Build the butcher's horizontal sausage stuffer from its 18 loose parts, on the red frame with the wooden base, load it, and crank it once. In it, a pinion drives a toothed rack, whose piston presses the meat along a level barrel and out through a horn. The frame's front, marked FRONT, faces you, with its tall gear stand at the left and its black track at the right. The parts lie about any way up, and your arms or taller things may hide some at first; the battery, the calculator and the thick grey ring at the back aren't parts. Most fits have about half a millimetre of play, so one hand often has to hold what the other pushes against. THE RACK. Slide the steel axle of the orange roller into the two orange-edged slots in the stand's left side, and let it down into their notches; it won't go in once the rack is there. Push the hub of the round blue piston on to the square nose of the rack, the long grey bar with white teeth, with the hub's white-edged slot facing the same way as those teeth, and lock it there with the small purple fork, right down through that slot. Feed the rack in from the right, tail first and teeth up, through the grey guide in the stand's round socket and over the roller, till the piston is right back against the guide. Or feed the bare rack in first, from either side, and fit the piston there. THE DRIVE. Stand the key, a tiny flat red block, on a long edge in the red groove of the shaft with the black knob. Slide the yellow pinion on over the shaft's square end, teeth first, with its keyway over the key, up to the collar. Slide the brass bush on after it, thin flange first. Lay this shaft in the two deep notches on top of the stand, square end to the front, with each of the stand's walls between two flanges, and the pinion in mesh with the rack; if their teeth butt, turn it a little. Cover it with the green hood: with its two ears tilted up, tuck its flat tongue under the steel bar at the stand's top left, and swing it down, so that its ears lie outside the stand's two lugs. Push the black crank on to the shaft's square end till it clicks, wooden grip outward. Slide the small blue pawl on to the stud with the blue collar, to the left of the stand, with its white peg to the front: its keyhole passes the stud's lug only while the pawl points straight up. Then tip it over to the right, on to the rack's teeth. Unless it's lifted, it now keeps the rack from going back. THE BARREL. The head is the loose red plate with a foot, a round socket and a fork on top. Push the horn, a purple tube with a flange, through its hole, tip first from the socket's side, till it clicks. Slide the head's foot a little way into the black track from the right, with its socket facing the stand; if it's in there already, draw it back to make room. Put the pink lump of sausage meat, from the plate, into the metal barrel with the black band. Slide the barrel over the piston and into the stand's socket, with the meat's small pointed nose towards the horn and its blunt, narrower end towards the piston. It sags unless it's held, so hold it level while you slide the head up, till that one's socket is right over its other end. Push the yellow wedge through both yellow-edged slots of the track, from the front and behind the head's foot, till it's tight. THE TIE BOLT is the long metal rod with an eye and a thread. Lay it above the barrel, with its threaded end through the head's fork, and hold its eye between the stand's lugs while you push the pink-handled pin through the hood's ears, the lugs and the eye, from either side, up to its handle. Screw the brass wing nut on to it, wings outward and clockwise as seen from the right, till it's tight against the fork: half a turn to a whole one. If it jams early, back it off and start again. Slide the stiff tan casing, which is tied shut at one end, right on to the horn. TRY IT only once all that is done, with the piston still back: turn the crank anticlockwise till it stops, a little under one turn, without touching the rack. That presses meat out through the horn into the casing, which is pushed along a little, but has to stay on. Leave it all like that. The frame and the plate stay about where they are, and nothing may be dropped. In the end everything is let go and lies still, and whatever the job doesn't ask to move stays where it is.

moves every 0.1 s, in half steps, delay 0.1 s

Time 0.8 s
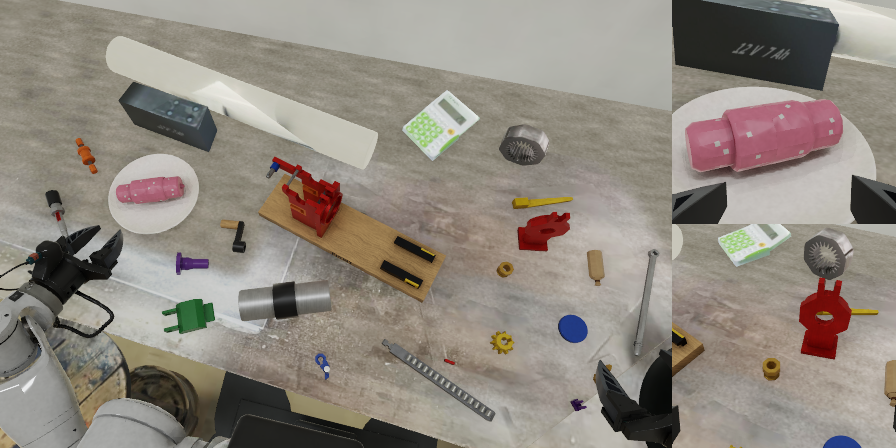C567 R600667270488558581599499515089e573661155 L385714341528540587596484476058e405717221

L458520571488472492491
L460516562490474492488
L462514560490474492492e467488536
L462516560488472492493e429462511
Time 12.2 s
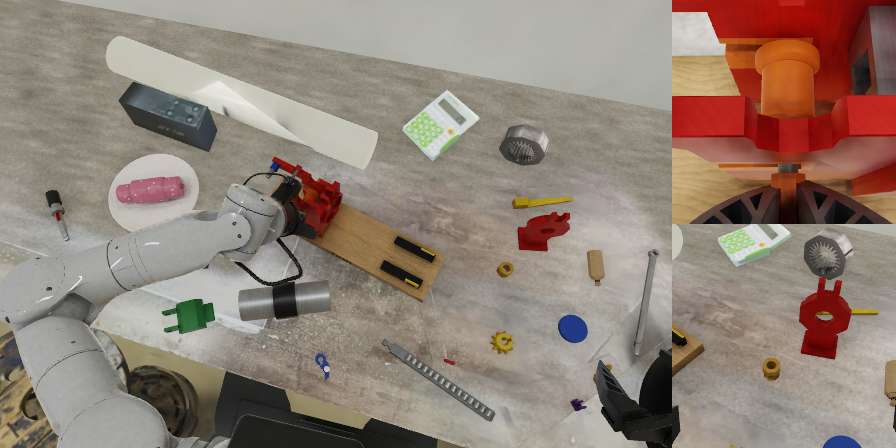C567 R600667270488558581599499515089e573661155 L479720349524587543587500451013e390672293

hold
L502504500
L502508500
L502514498
L503516497e498488502
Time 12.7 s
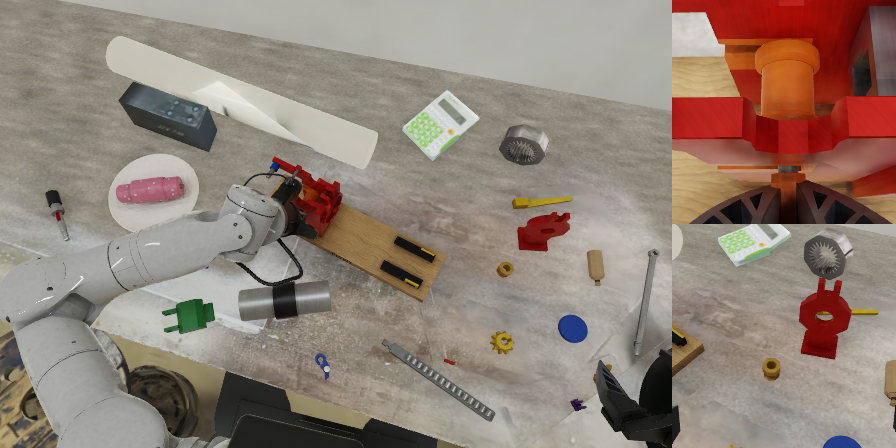C567 R600667270488558581599499515089e573661155 L479720349524587544587501451013e390672293

L502512498e498486502
hold
hold
hold
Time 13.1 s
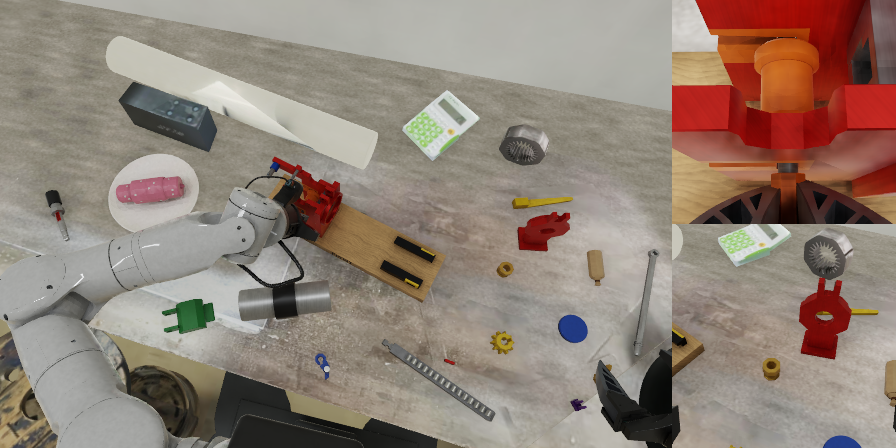C567 R600667270488558581599499515089e573661155 L479722349524587544587501451013e390671294

L500502498498500500516
L500502498498500500516
L500500500500500500513
hold
hold
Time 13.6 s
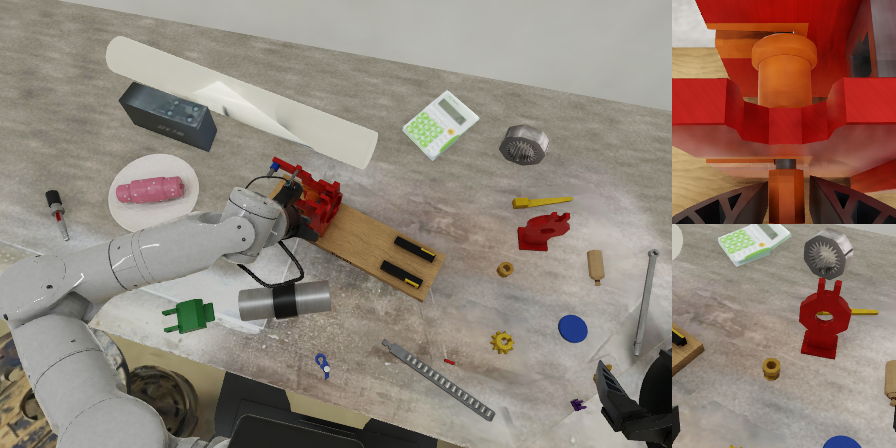C567 R600667270488558581599499515089e573661155 L479722349524587543587500451027e390671294

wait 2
L496484493
L493470485
L493458479503508503500
L498454474503518505500
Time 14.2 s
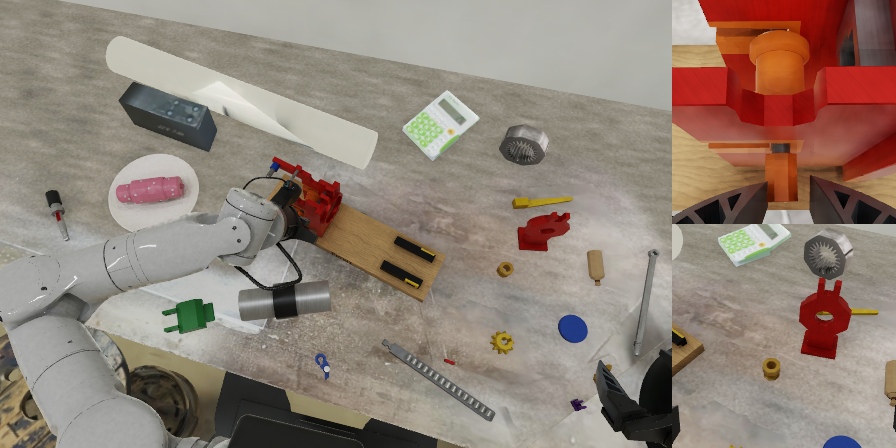C567 R600667270488558581599499515089e573661155 L479719346524587542587501450027e389669293

L519466463505538513500e497464507
L534480458508556519500e509466514
L538488459510556516500
L533492464509550514500
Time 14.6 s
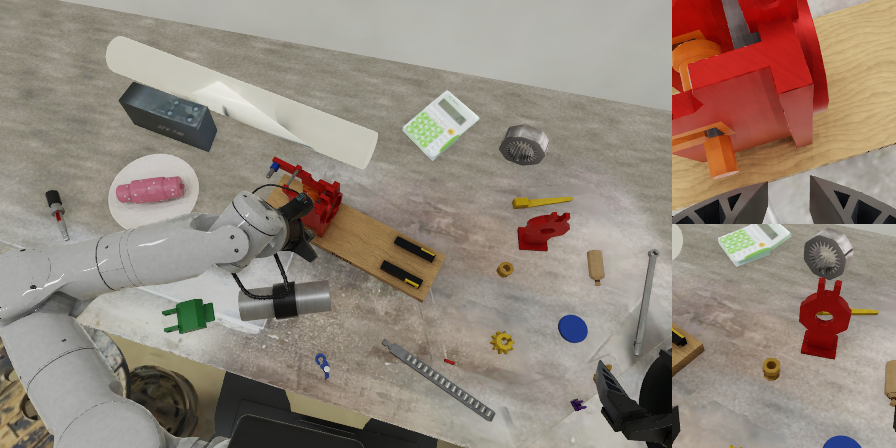C567 R600667270488558581599499515089e573661155 L483713338527588538567511426027e389662294

L531498465509548512505e508392510
L522488479513546513505
L525486476515548513500
L530492467516552515500
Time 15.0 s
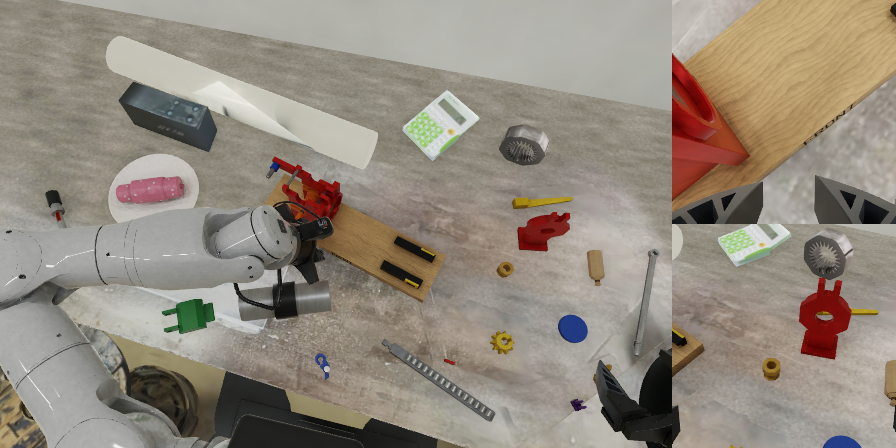C567 R600667270488558581599499515089e573661155 L489714331532589532540518410032e390649296

L534496460516558515500e526446509
L536498459518562515500
L538502457519564514500
L537504455519564514500
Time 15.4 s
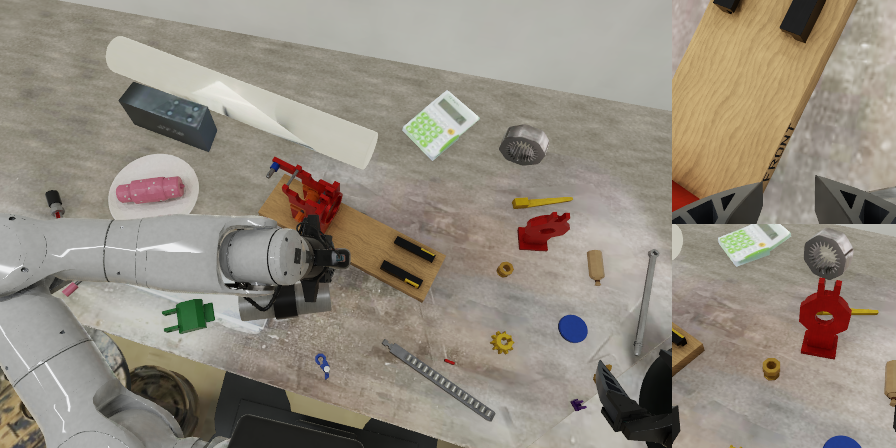C567 R600667270488558581599499515089e573661155 L498714322537589527491532406032e396637298

L535506455519564514505
L536504459521564512505e548440502
L534506460521564512500e549446501
L533506462523564513500
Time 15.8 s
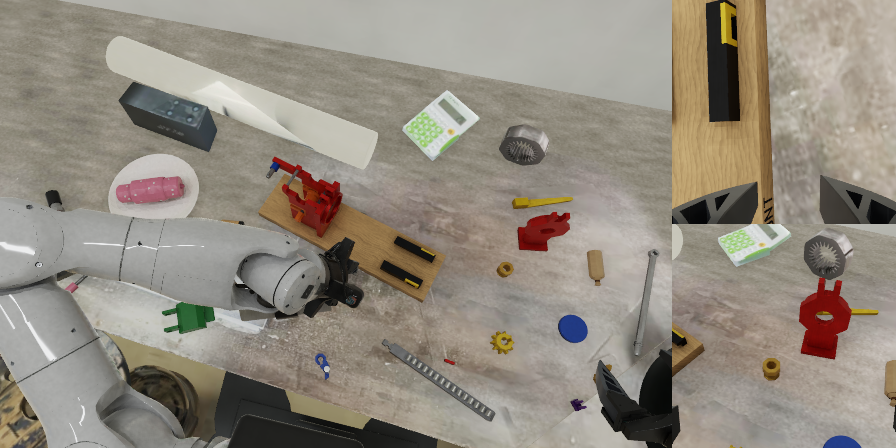C567 R600667270488558581599499515089e573661155 L506715312541589521447542426036e405627299

L535508462523564513500
L534508460523564511500
L533508464523564509500e544486507
L533510464523564509500e542492507
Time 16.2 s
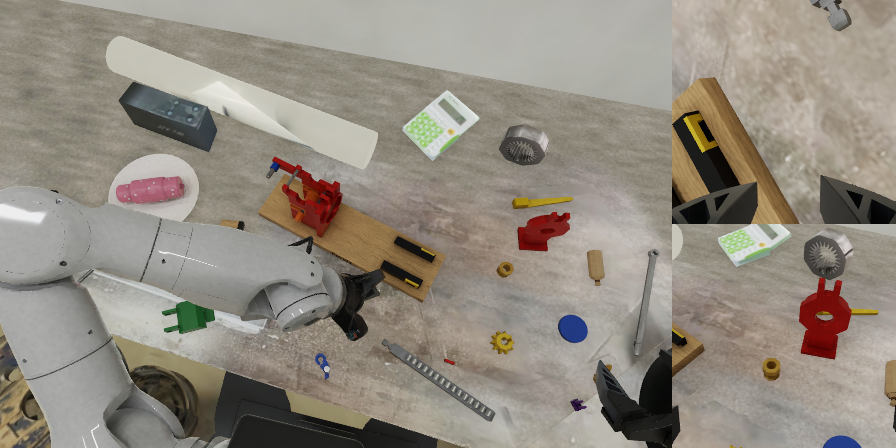C567 R600667270488558581599499515089e573661155 L513716304543589515417546467036e415620299

L535510464521562510500
L535510462521564510500
L534508468523564509505
L532510468522562507505e544500507
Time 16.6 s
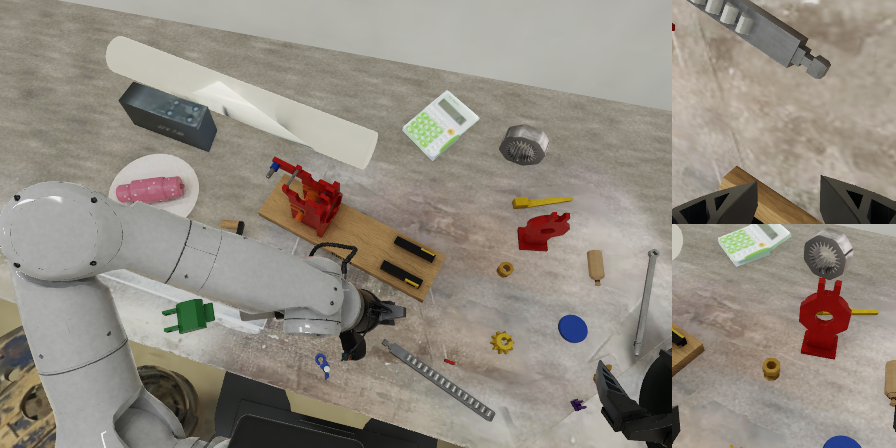C567 R600667270488558581599499515089e573661155 L519718296543590509410542510036e423617300

L532510468522562507500e541508509
L535512464518564506500
L535510466518564506500
L536508470518564506500
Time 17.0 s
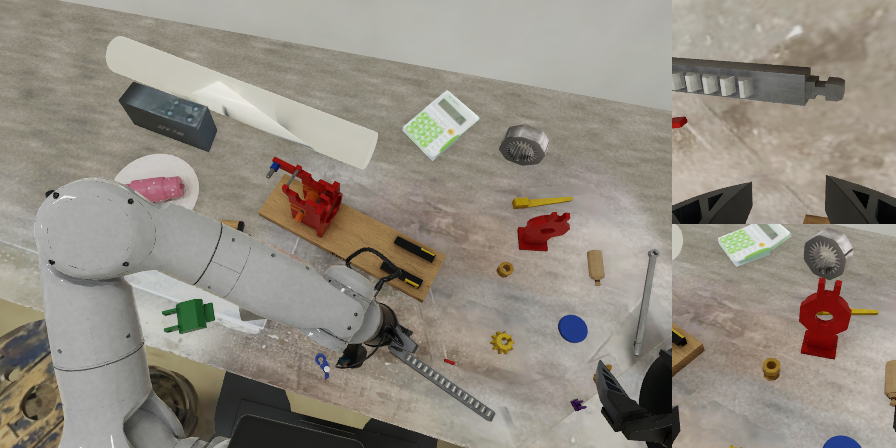C567 R600667270488558581599499515089e573661155 L525720290541591504424532557040e432617301

L534508470518564506500e544514507
L535508472517564504500e539522510
L535510466515564503500
L534510468515564503500
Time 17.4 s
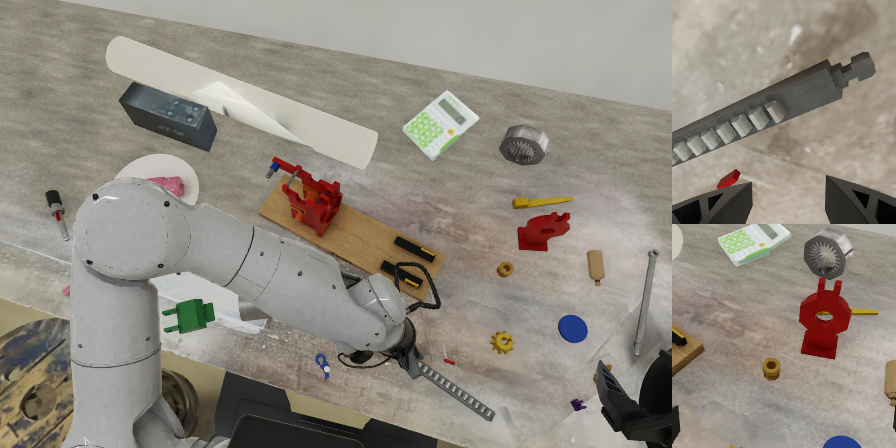C567 R600667270488558581599499515089e573661155 L533722283536593497464517592040e442619301

L532508470513564505500
L532508470511562506500e541534509
L531508473511560504500e539534508
L530508471507558503500
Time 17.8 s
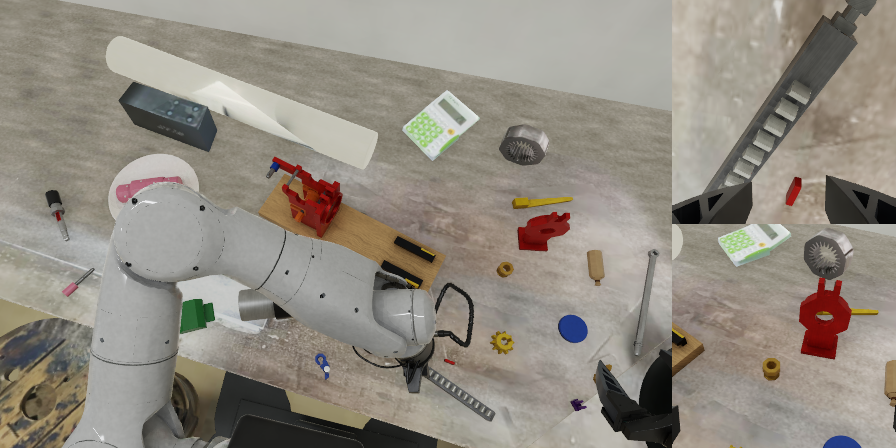C567 R600667270488558581599499515089e573661155 L538723278530595492510505599040e451622302

L527508476507556503500
L525508476507554503500
L519506482505542503500e548476469
L515504486503530503500e542468466
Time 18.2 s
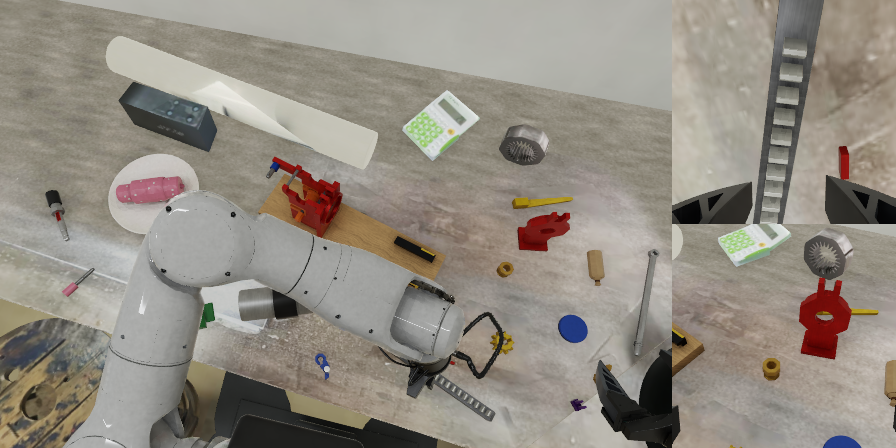C567 R600667270488558581599499515089e573661155 L543725273523596485549502587040e459625301

L507500503507514503500
L504500501
hold
hold
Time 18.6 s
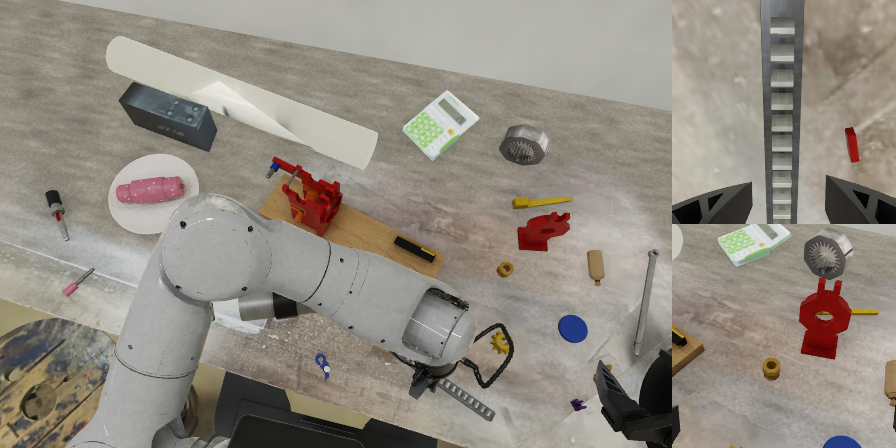C567 R600667270488558581599499515089e573661155 L545725272521597486557500582040e463622297

hold
L500514498
L502530498498502500500
L504552491
L506566489
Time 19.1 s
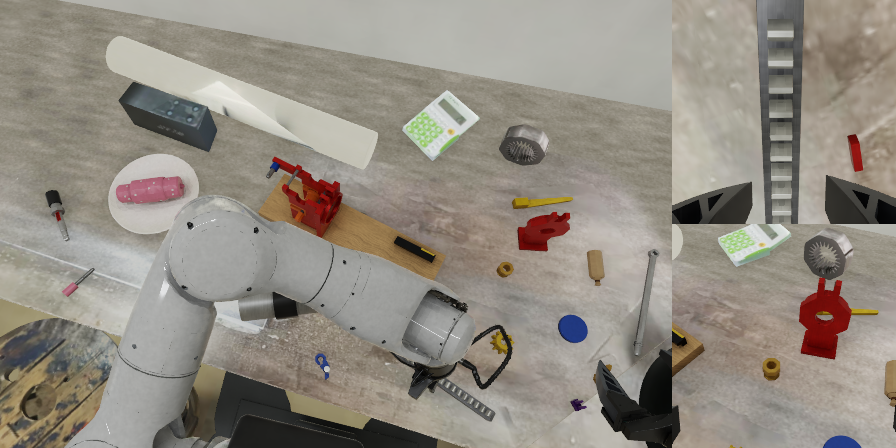C567 R600667270488558581599499515089e573661155 L545729272521597485557500582040e465624297

L505560487
L506546489
L505522495498500500460
L502508498498500500460
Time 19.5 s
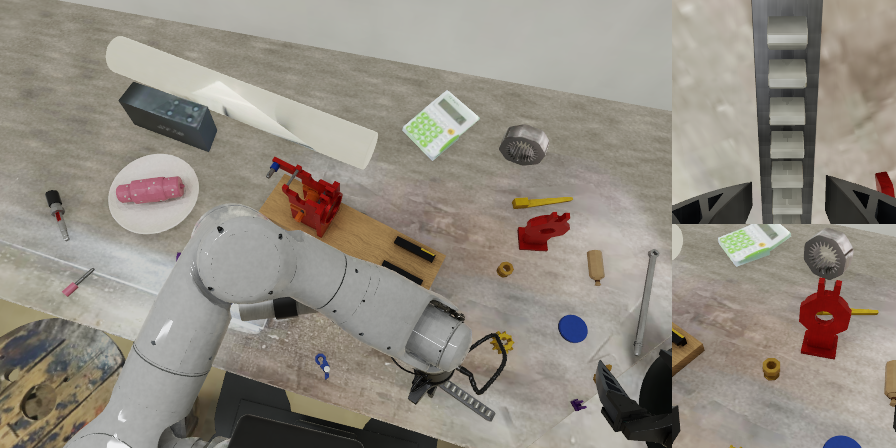C567 R600667270488558581599499515089e573661155 L547739271521597485557501582033e469630298

L502502500500500500475
L500502498500500500481
L500502498500500500481
L500502498500500500481
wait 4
L500484500
L500468500
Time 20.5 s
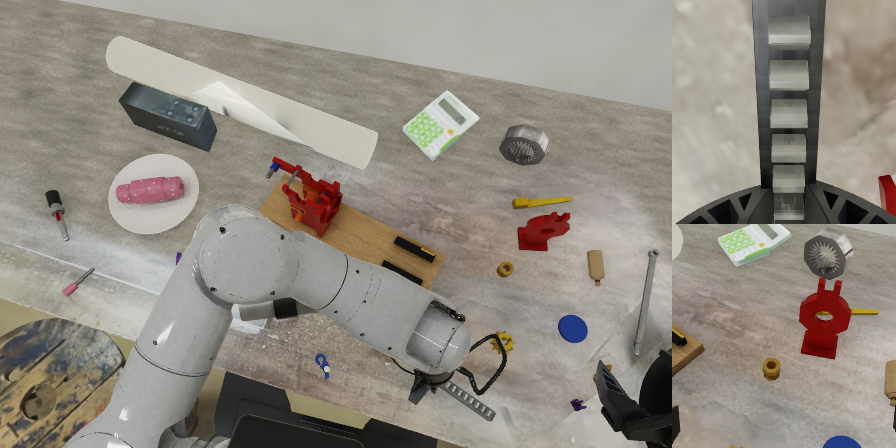C567 R600667270488558581599499515089e573660155 L547739270520597485557501582020e469630298

Re490470492 L508456508493486497490
Re485462489 L513454520487474497490
R503502497 L520464537479454498490
L525472548473440500490
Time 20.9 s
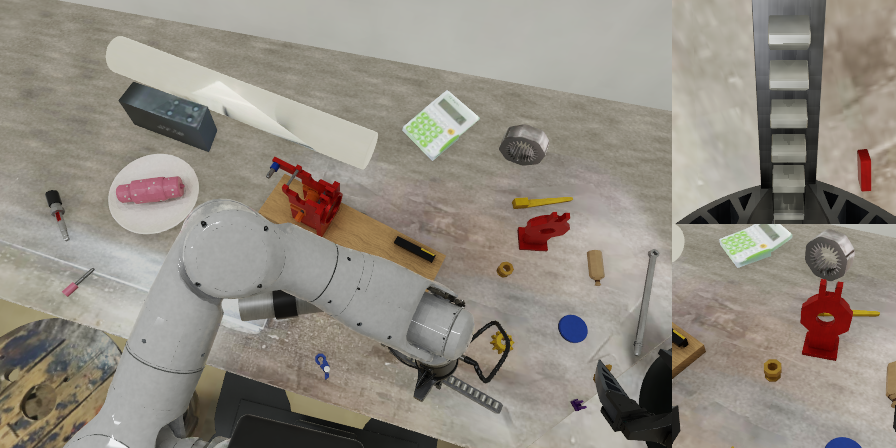C567 R600667270488558581599499516089e571656154 L548732273523596481545507589020e465629299

L521478549471436500490
Re489470494 L518476547472438502490
R484506500491494504500e496448499 L516476546473442506490e488494503
R468514495479490507500 L514476546473444508490e495484497
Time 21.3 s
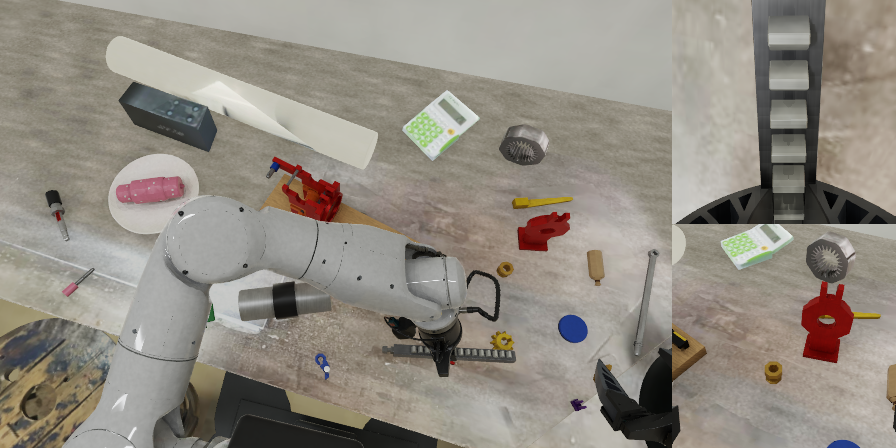C567 R599667270486558580599500517089e571653154 L551727281530592474502526596020e459632303

R444520496468480511500 L509476551478446511490
R426526498458472513500 L507476550478448511490
R422530499456470514500e536404552 L504476548480450513490
R424530498458472513500e531404559 L502476547483452514490
